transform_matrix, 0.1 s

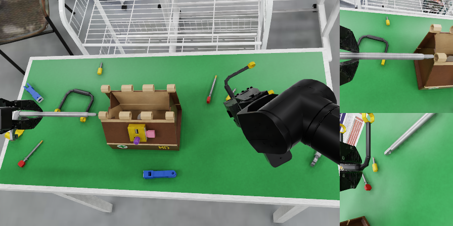R 538 -209 145, 54 19 -82, -50 85 -13, 11. L 463 318 192, 43 -27 -86, -90 -1 -44, 14. Camera 157 -198 915, 40 19 -90, 10 -98 -16
right matrix: -0.679 -0.502 0.536 0.538 -0.483 0.855 0.188 -0.209 -0.553 -0.132 -0.823 0.145; gripper: 0.011
left matrix: -0.109 -0.897 0.427 0.463 -0.962 -0.013 -0.272 0.318 0.250 -0.441 -0.862 0.192; gripper: 0.014

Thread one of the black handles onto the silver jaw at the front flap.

right matrix: -0.605 -0.591 0.533 0.513 -0.561 0.792 0.240 -0.184 -0.564 -0.154 -0.811 0.158; gripper: 0.000
left matrix: -0.109 -0.898 0.426 0.463 -0.962 -0.012 -0.272 0.318 0.249 -0.440 -0.863 0.192; gripper: 0.000
